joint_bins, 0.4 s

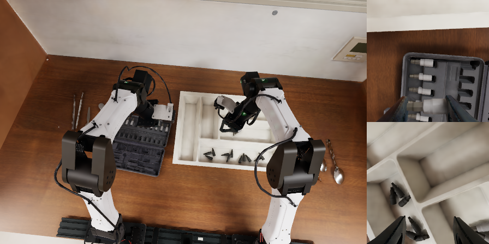R joints 11 128 113 -78 -24 -52, 403 -104 110, -14 39 -91, 85 -42 -31, 43. L joints -7 114 91 -60 17 84, 399 157 100, 7 -32 -95, -100 0 -7, 33. Camera 58 35 845, 43 3 -90, 10 -99 2

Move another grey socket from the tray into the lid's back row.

127 117 102 157 159 88 118 132 144 146 116 94 143 75
